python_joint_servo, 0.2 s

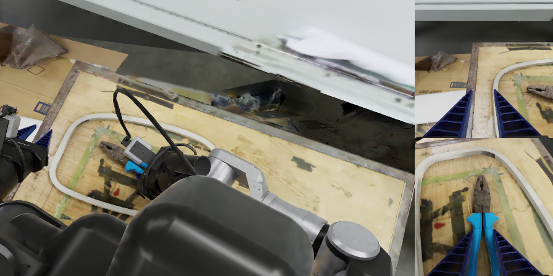R joints -63 -7 78 -77 -52 38 -91, 272 247 11, 5 69 -72, 100 -8 0, 35. L joints 58 55 6 -124 -60 14 -26, 229 461 83, 84 13 -53, 15 -99 0, 36. Camera 23 -45 1100, 32 17 -93, 46 -89 0
right.servo_j([-1.102, -0.126, 1.363, -1.341, -0.902, 0.671, -1.582])
right.gripper.move(0.035)
left.servo_j([1.019, 0.963, 0.110, -2.158, -1.045, 0.245, -0.457])
left.gripper.move(0.036)

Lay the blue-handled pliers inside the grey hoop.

right.servo_j([-1.101, -0.125, 1.366, -1.340, -0.901, 0.675, -1.576])
right.gripper.move(0.000)
